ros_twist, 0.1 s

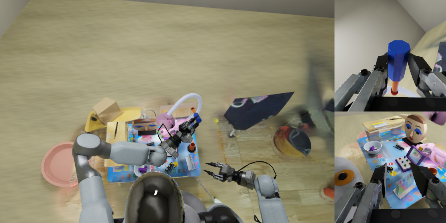R 251 -239 229, 43 82 -37, 89 -46 0, 37. L 482 -218 354, 60 -78 18, -45 -52 -73, 28. Camera 42 -32 1288, 47 -2 -88, -7 -100 -1

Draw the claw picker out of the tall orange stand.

right_twist: {linear: {x: 0.000, y: 0.000, z: 0.000}, angular: {x: 0.00, y: 0.00, z: 0.00}}
right_gripper: {position: 0.036}
left_twist: {linear: {x: -0.036, y: -0.008, z: 0.084}, angular: {x: 0.22, y: -0.99, z: -0.14}}
left_gripper: {position: 0.000}
